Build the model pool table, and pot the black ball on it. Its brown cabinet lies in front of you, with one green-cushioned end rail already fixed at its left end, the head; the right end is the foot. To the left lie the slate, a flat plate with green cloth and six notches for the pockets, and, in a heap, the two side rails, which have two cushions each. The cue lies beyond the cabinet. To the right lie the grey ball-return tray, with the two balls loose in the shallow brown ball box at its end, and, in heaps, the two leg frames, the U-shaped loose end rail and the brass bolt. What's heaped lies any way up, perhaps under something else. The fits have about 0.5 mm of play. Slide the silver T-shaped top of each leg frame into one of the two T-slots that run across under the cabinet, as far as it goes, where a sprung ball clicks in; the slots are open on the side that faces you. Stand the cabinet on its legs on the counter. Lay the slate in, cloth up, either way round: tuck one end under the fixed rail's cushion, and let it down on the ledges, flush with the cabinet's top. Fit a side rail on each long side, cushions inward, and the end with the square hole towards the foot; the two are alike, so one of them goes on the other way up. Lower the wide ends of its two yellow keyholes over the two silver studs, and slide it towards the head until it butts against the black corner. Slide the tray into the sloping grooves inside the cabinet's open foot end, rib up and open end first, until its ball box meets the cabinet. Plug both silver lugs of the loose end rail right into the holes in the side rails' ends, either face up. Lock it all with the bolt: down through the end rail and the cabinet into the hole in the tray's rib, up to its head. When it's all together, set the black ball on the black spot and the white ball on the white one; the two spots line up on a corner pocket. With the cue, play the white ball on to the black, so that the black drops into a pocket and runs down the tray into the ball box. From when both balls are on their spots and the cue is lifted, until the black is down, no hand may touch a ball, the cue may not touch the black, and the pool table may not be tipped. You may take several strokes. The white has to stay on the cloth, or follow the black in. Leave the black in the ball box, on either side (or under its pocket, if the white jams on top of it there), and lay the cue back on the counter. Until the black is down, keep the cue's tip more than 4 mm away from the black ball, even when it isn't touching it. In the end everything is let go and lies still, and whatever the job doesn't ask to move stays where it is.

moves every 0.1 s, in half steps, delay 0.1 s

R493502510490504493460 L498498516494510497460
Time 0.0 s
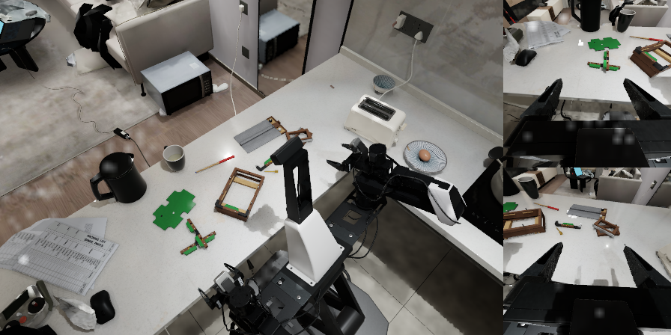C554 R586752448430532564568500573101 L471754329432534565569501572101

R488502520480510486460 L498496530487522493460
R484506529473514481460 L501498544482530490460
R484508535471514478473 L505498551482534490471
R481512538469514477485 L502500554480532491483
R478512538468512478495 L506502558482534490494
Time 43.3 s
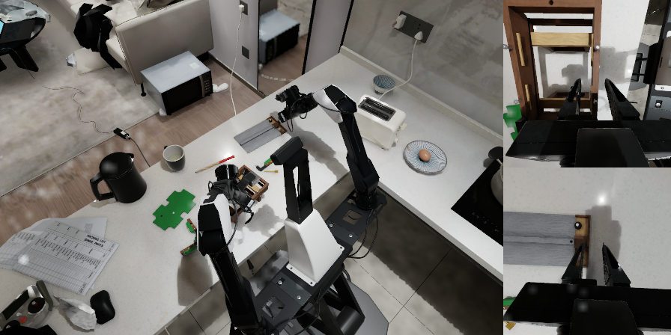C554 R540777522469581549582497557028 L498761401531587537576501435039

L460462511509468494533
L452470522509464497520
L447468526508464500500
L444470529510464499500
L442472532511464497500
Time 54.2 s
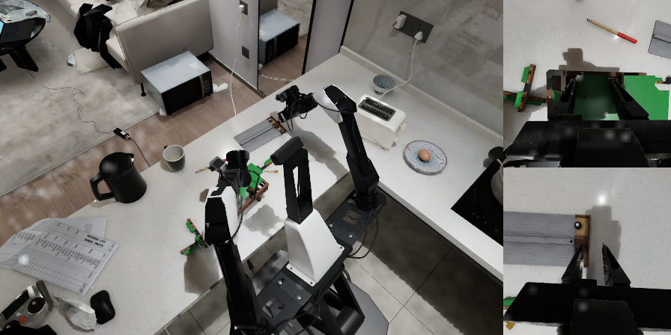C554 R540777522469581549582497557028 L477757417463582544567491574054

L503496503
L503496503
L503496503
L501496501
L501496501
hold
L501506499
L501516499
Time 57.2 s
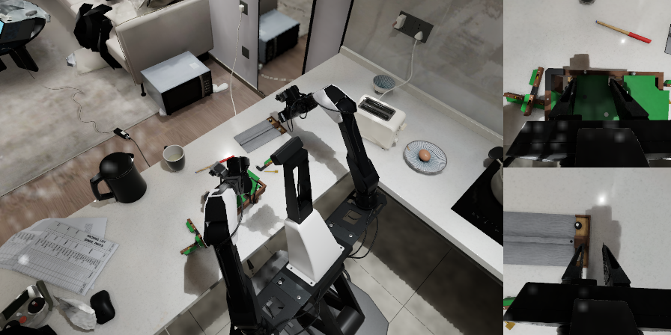C554 R540777522469581549582497557028 L473761415454578542567499575054

L503508497
L503508497
L503508497
L500508497
L501508499
L501508499
L500508497
L500508497
L500508497
L501508499
L503510494500504492490
L504514493503508483490
L506508500504504487490
L514506509503502492490
L518504513500500494490
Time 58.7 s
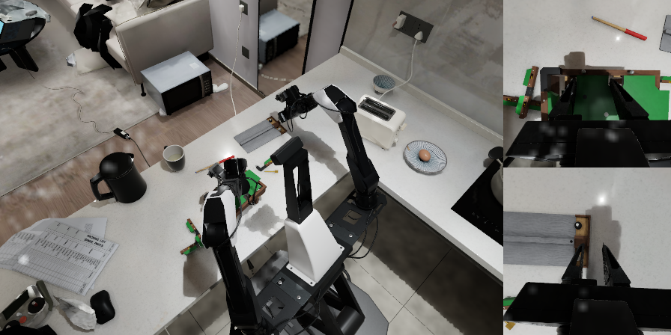C554 R540777522469581549582497557028 L474762415460580545568493573054

L522500517502502493490
L521490513500502492490
L517480509497502491490
L513472507500502492490
L511462506503502492490
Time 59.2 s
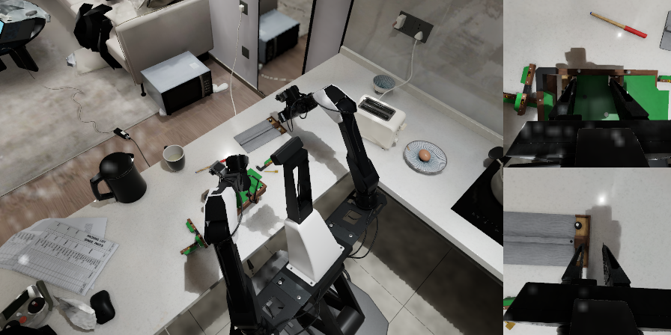C554 R540777522469581549582497557028 L477763416463584541569494572054

L504462507507500496490
L498464510509500497490
L498468510510500499490
L498468510511498497490
L498470510511498497490
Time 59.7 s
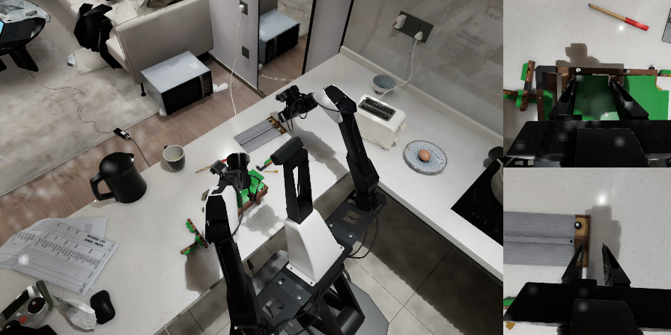C554 R540777522469581549582497557028 L477762415465585539569495572054

L498470510510498499490
L498474507508498500490
L499484504
L497494503
hold
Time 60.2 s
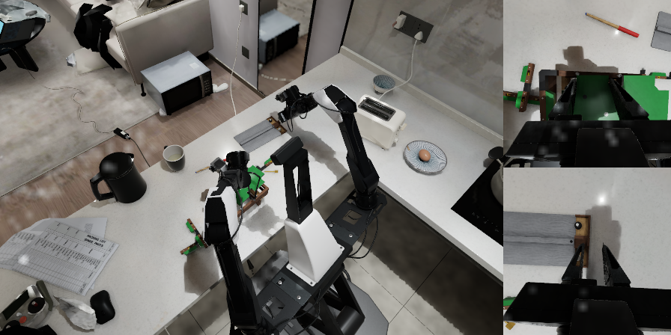C554 R540777522469581549582497557028 L478758417465583543569491572054

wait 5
L496482499503500500490
L492464497
L482466493504498501490
L476478493506496503490
L479494493
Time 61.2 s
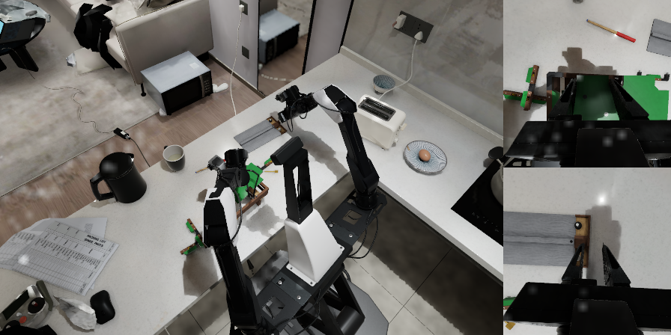C554 R540777522469581549582497557028 L475753416464582545568490572054

L486508494
L494514497
L497516497
L497518497
L497518497
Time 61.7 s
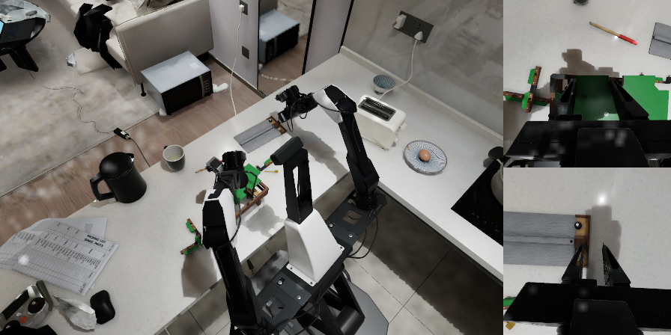C554 R540777522469581549582497557028 L474755416463581545568490573054

L497518497
L497512497
L499506499
L499504499
hold
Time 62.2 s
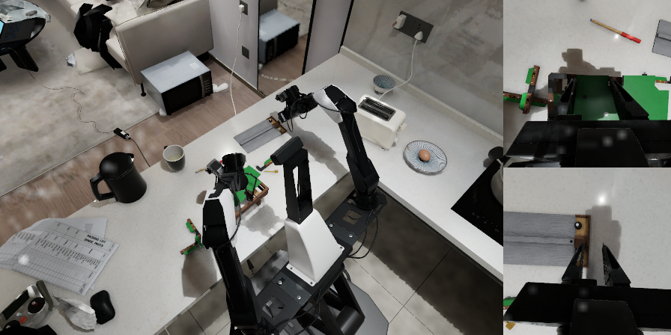C554 R540777522469581549582497557028 L474758415463582545568491573054

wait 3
L503508497500502500490
L510514496501506499490
L513518493500508497490
L514524489497508497490
L507526490499506501490
L504530490500504503490
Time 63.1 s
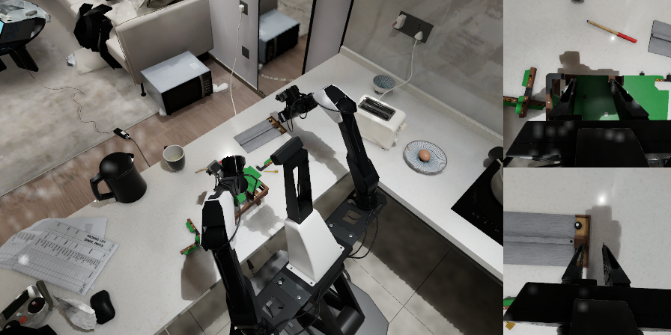C554 R540777522469581549582497557028 L475758415464579550570488570054

L499530484497502503490
L495530477491502503490
L496530476487502501490
L493530476487500501490
L491530473486500503490
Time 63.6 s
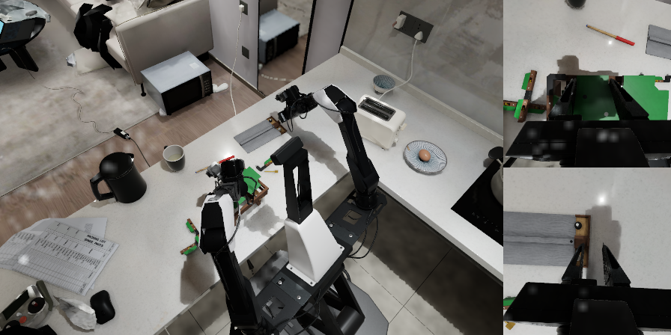C554 R540777522469581549582497557028 L474758415463576553571486569054

L488532470486500503490
L492536474479500510490
L496542479473500515490
L502540484476502512490
L507540485482504504490
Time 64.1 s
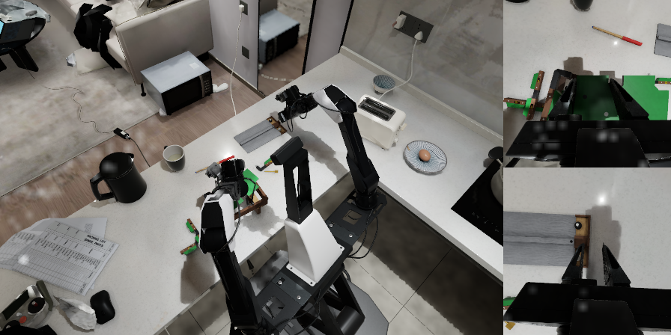C554 R540777522469581549582497557028 L472758414458576549571494571054

L503538480484502501490
L502536479484502501490
L503536480484502501490
L503538480484502501490
L503538480484502501490
L503536480484502501490
L503538480484502501490
L503538480484502501490
L503536480484502501490
L503536480484502501490
L503538480484502501490
L500500500500500500490
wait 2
L500504497
L500512492497502497490
L500520486496502493490
L500528483494502491490
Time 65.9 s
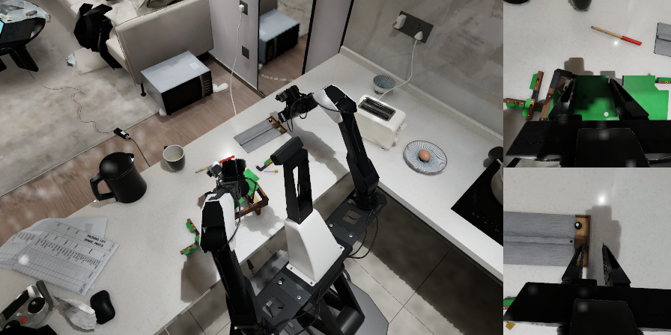C554 R540777522469581549582497557028 L473758414459576550571492570054

L502534479492502491490
L510534487490502493490
L516534496489502494490
L520530500489502497490
L525526503489504497490
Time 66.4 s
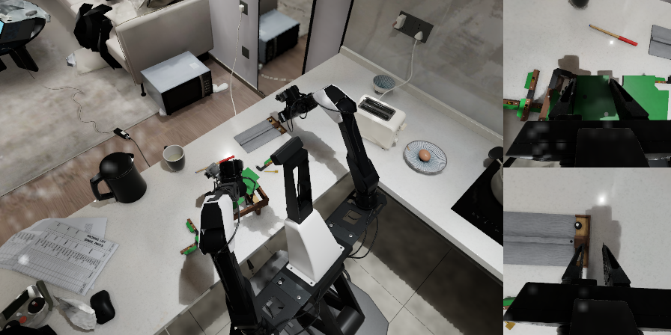C554 R540777522469581549582497557028 L472758414462577551569487571054

L527516499487506496490
L525506498487508493490
L523498498490506493490
L518490499493504493490
L513492502496504496490
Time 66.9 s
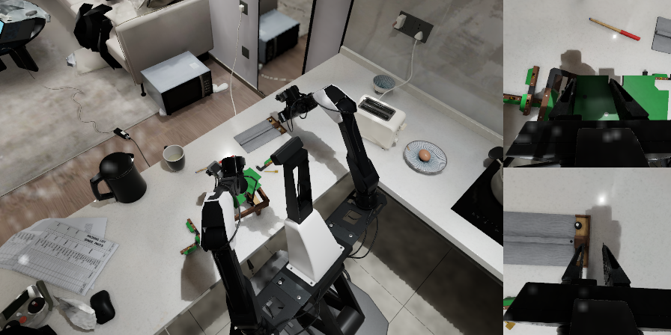C554 R540777522469581549582497557028 L475758414465582546570490571054

L508494503
L504494504
L506496503
L506496503
L506496503
L503496503
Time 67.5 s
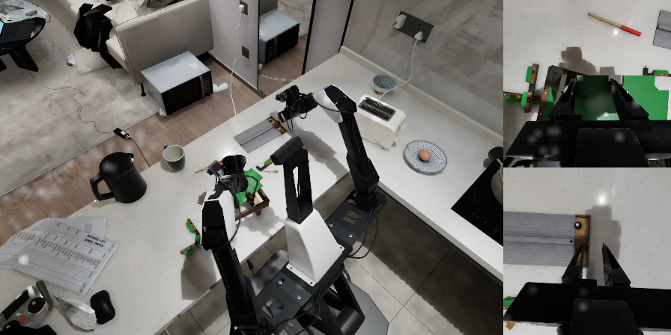C554 R540777522469581549582497557028 L476758414467583545571491570054

hold
hold
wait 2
L507480499500508500490
L516462499501516499490
L509458497503524500490
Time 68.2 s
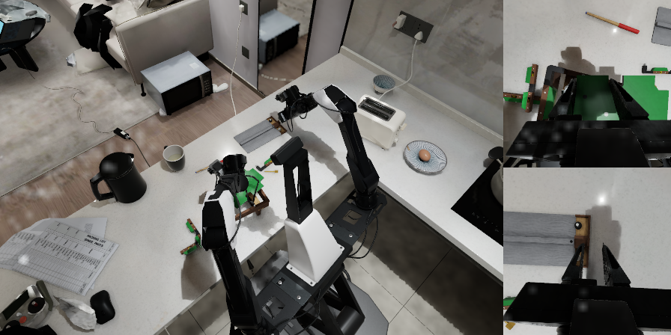C554 R540777522469581549582497557028 L478755414470583546575491566054

L496468493503528500490
L490490490501526499490
L487504487499522499490
L490516490497512500490
L490518493
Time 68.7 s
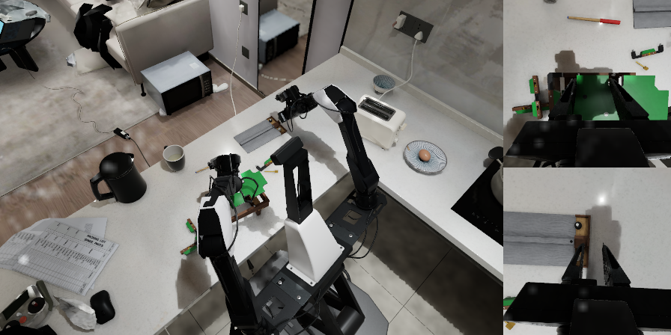C554 R540777522469581549582497557028 L479752413482583553588489547054

L493518496
L494518497
L494518497
L496520499
L494516497
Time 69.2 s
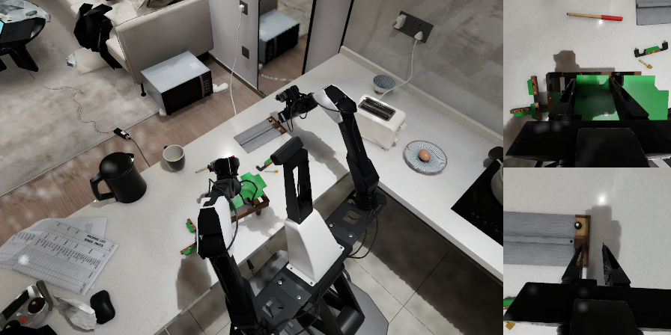C554 R540777522469581549582497557028 L478756412482583553588489547054

L494510497
L494506497
L494504500
L494502500
L496502499
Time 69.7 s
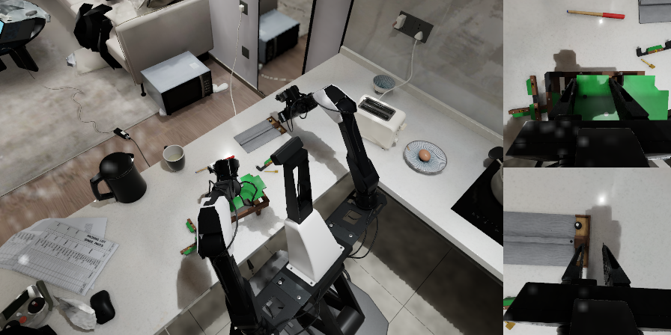C554 R540777522469581549582497557028 L478757412481583553587489547054

hold
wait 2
L500510497500498500490
L501518496
L500524494501496501490
L499524496
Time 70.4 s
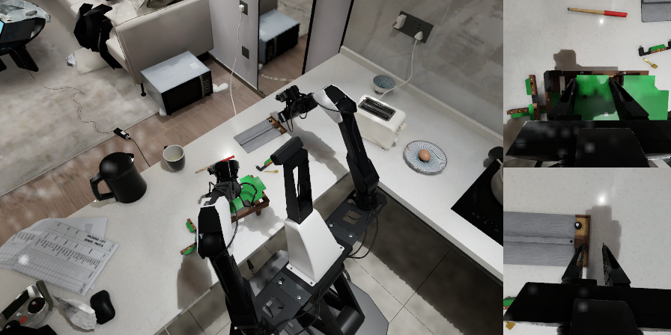C554 R540777522469581549582497557028 L478759412481583553587489548054

L497520497503496503490
L494514500507496504490
L489508497504498504490
L483502491
L485502493
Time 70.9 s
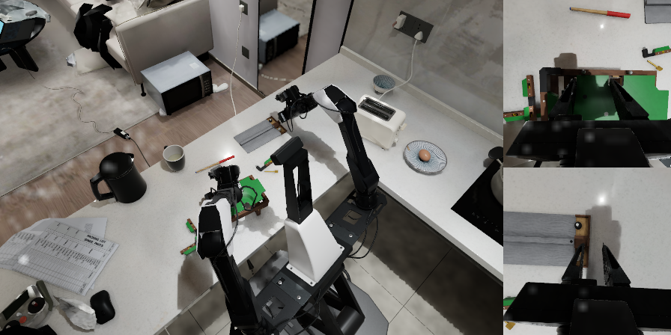C554 R540777522469581549582497557028 L477762411478581555586490549054

L486502491500498503490
L486502491
L485502490497500503490
L490506493494500511490
L497510497490498518490
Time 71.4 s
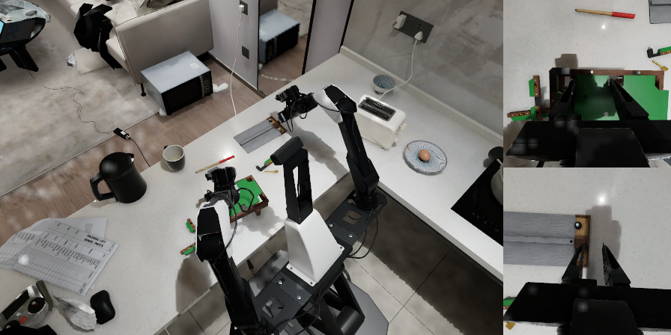C554 R540777522469581549582497557028 L473762409475580554587494550054

L503510500493500513490
L507508502496502504490
L504506501
L503504500
L504506499
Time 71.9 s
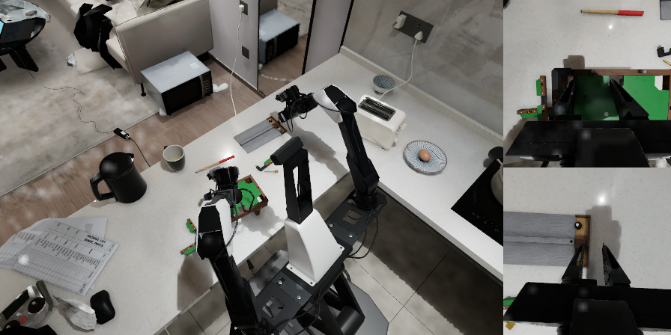C554 R540777522469581549582497557028 L473763409470580552586500550054

L504506499
L503504500
L503504500
L503504500
L501504499
L501504499
L501504499
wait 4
L500504497499500499514
L501504496499500499510
L501504496500500500508
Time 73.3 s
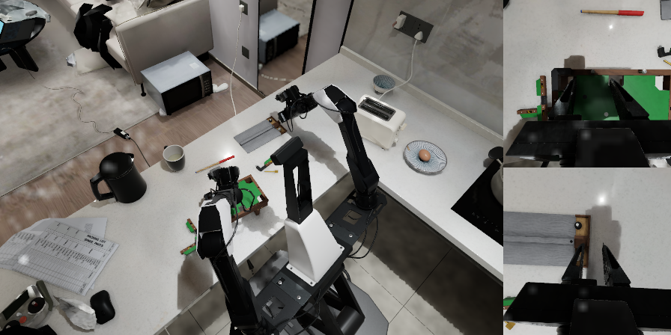C554 R540777522469581549582497557028 L473764410470580551586501550063

L499496496
L499472496499500499500
L496448496
L469438497492498494479
L442438498490494490479
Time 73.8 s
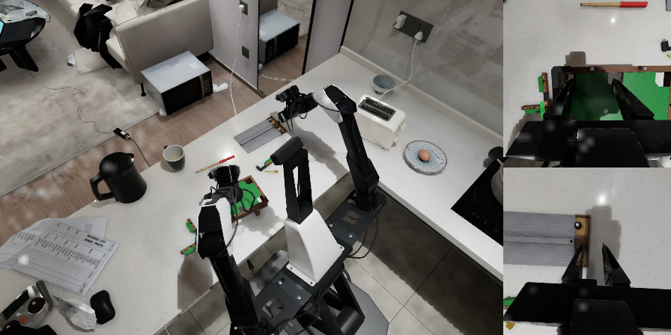C554 R540777522469581549582497557028 L474760407473585546588502548055

L442452503496490493487
L436476509493490493500
L429492513487494487500
L421494516487492490500
L421502507489490491500
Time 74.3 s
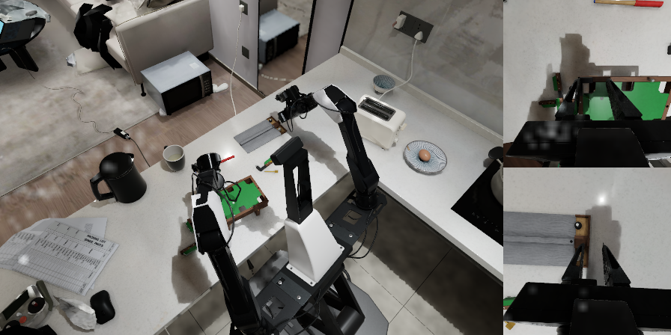C554 R540777522469581549582497557028 L460758408480592533586500552042

L425514500487492490500
L431516498489492491500
L439524486486492488500
L444530474483494486500
L456518478489494491500
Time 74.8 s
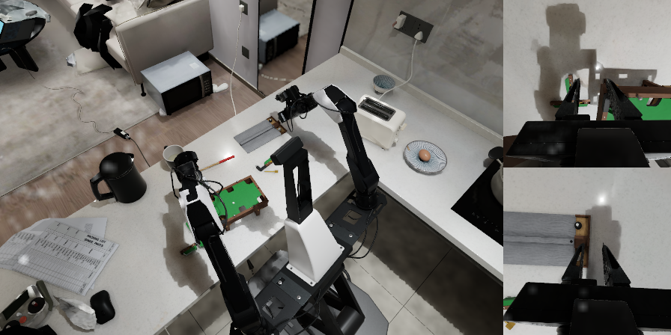C554 R540777522469581549582497557028 L447766405491598517584499554042

L468520473486494491500
L479520461482496487500
L478512471487496493500
L482514473489496494500
L489512474489498494500
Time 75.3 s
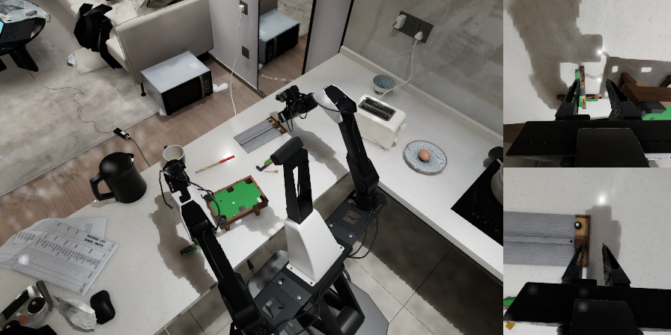C554 R540777522469581549582497557028 L444774397500600501583500555042

L488512473489498494500
L489508483493496496500
L487502487497496497500
L486500491499498499500
L486502491499498499500
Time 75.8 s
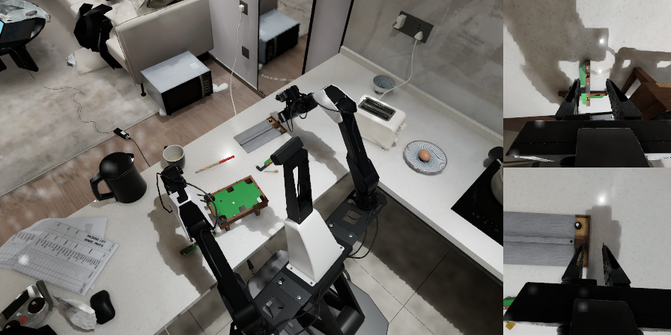C554 R540777522469581549582497557028 L443778392505600492583500555042

L487502493499496499500
L487500493499496499500
L486498494500498500500
L487500496500498500500
L489496497
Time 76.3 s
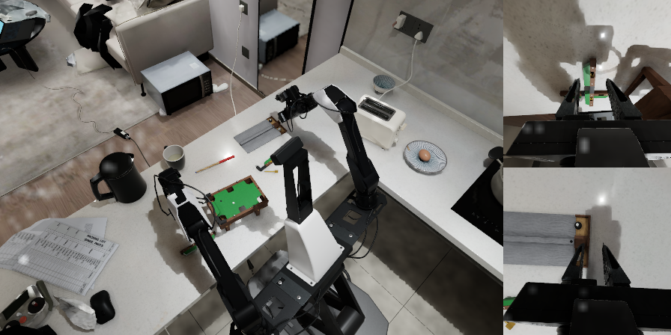C554 R540777522469581549582497557028 L443781389509599487583500556042

L490492501
L491488503
L491486503504498504500
L491488503504498504500
L493488504
L496494501
